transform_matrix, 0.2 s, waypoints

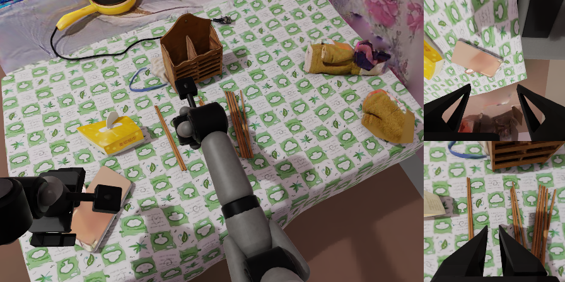R 562 -36 56, 47 16 -87, 32 -95 1, 20. L 311 186 164, 1 2 -100, -100 -1 -1, 89. Camera 116 -73 809, 47 -1 -88, -2 -100 0
right matrix: 0.819 0.323 0.474 0.562 0.282 -0.946 0.157 -0.036 0.500 0.005 -0.866 0.056; gripper: 0.020
left matrix: 0.008 -1.000 0.005 0.311 -1.000 -0.008 0.024 0.186 -0.024 -0.005 -1.000 0.164; gripper: 0.089

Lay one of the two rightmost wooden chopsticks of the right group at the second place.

right matrix: 0.813 0.257 0.522 0.567 0.222 -0.966 0.130 -0.103 0.538 0.010 -0.843 0.067; gripper: 0.022
